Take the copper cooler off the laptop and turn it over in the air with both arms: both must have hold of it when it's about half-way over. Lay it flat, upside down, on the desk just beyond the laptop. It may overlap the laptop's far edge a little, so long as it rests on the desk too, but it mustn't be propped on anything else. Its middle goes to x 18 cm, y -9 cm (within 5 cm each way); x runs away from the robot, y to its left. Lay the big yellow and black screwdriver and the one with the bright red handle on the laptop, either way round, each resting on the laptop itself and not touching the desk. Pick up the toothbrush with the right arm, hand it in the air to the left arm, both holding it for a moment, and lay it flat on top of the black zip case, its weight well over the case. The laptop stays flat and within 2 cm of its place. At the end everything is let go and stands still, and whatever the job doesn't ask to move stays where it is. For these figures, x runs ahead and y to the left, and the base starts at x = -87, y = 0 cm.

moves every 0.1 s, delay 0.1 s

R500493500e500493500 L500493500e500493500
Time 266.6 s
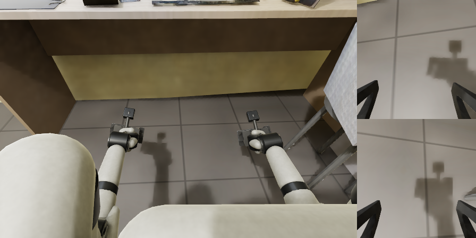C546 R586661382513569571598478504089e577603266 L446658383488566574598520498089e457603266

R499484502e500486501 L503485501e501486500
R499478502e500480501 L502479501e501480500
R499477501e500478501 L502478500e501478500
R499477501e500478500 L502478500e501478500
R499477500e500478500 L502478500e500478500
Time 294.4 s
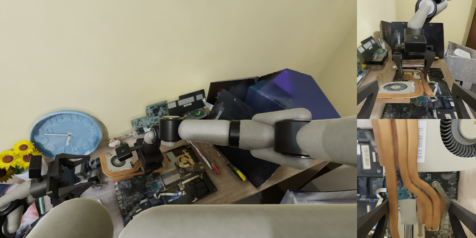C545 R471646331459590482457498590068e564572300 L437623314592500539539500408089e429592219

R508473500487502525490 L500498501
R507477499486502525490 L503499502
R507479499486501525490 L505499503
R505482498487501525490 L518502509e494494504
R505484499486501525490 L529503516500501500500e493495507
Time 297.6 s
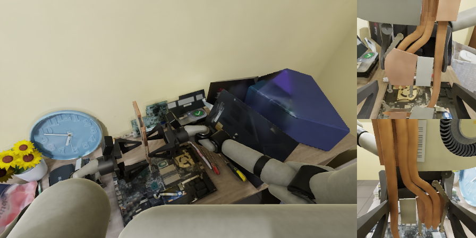C545 R474623333408501461462501592068e573593285 L475629333592503538538497408089e428594231

L510499505
L509499504
L505499503499500500460
L502499501499500500460
L501499501500500500460
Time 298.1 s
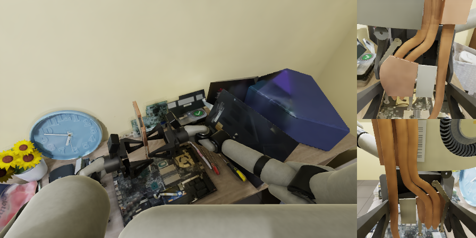C545 R475623333408501461461501592068e573593285 L478629334592503539539497408070e429595232

L501499500500500500460
L501499500500500500460
L501499500500500500460
hold
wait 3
R499499500500501500522
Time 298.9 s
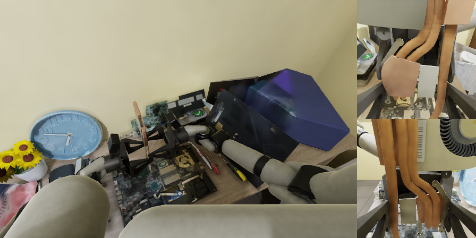C545 R475623333408501461461501592068e573593285 L478630334592504539539497408070e429595232

R499499500500501500522
R500499500500500500520
R500499498
hold
hold
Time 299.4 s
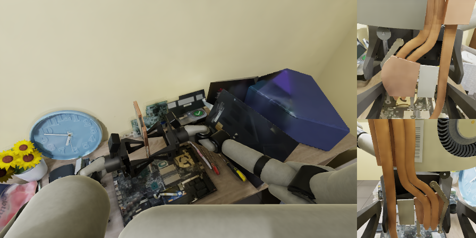C545 R474623334408501462462501592088e573593285 L479629334592503538539497408070e429595232

hold
R502500500
R503500501
R516500507
R529500513
R539502518499503498500
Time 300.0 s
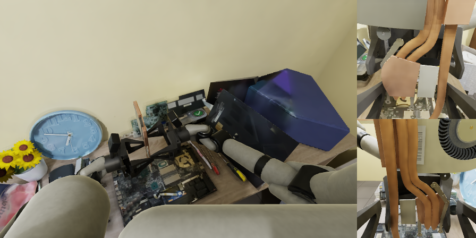C545 R479622335408499461461500592088e575593285 L479629334592503538539497408070e429595232

R541505517498505496500
R534507513495508493500
R526507511494511491500 L500500501500500501490
R521510509491516488500 L499504504496500506490
R520514505488519486500 L497507508494500511490
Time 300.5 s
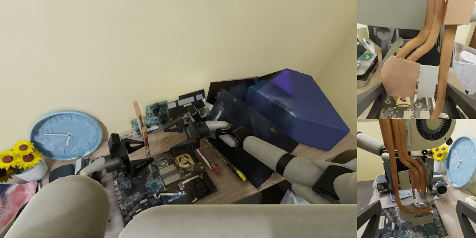C545 R493624343403507477478511597088e587589282 L478631335592506539539495408070e428594233

R521516503488521485500 L497508513491500518490
R522516504488521485500 L494508519489500523490
R521516503487520485500 L493508521488500525490
R521516503487520485500 L493509521488500525490
R521515503488520485500 L496510519488500524490
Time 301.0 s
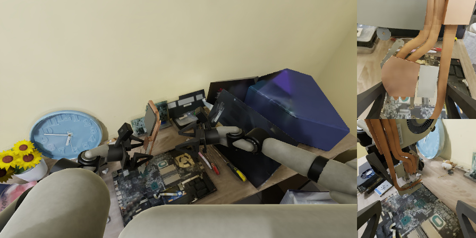C545 R502631346405529510519532593088e600583276 L476639342581547534543490410070e421586242

R521513504488521484500 L494509521488500524490
R521513504488520484500 L493507524489500524490
R521513503488519485500 L492506526490500524490
R528518501491518482500 L492509527489499524490
R534520499493517479500 L493511526488499524490
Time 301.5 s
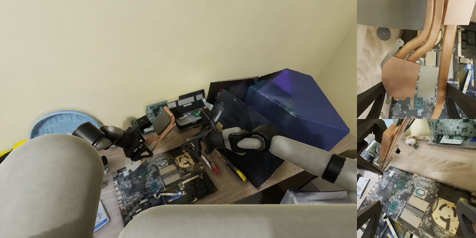C545 R513637349424556534560538571088e605578273 L472649349552584517549488414070e423580261

R543524496495513476484 L496509526489500522490
R547526494498510475484e505498494 L497508526490500522490
R553528492501506473474e506498492 L497507524491500519490
R555530491502503472484 L500505522492500516490
R555529491502501473479 L500507518494500513490
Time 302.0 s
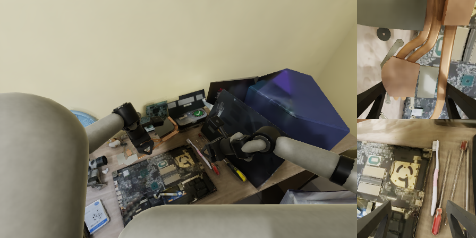C545 R536650347461581543581508558055e607577271 L469658358518598498554489417070e435577283

R549526490502500476488 L500509514495500511490
R543524494502501480483e501507490 L501515508496500507490
R537523496502501483490e499513489 L501519506497500505490
R525525496501500489495 L502515504
R517526495500500493500 L503509503
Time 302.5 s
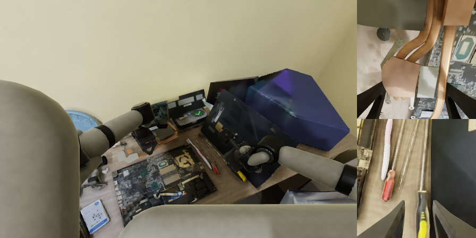C545 R555661344487588546580481557032e608579268 L468667360505599491556490418070e447576292

R511520498500500496500 L502502504
R503514499e494516490 L501499503
R499506500e495514491 L497499502
R499503498 L497499502
R497501497 L497499502
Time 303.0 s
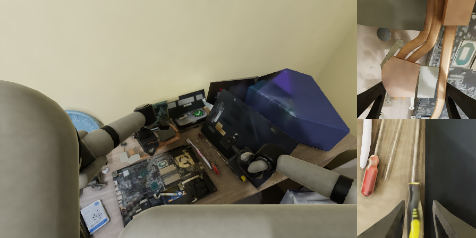C545 R559667344490588546580479557032e606583265 L469668361505599491555490417070e449577293

R499500498 L498498502
L499498501
hold
hold
hold
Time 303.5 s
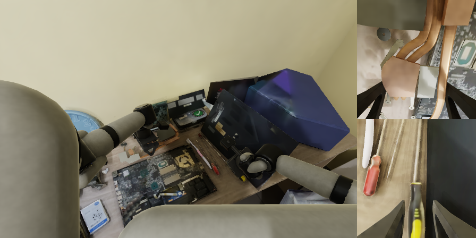C545 R559667344491588546579479557032e606584265 L469668361505599491555490417070e449577293

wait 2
R498502501 L500502501
R498505503501500499500 L500505502500499500490
R497507504 L501507503
R500508503501501498500e490516493 L503507502
R499508503e489518490 L505508501
